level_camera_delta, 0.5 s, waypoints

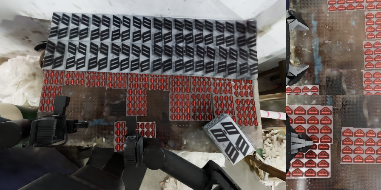R -42 728 -100, 2 99 14, 100 -3 3, 0. L -330 664 -33, 0 100 7, 100 0 -5, 94. Camera 751, 0 99 17, 100 0 0

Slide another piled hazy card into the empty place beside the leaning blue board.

R454503501500500501500 L500500500500500500499
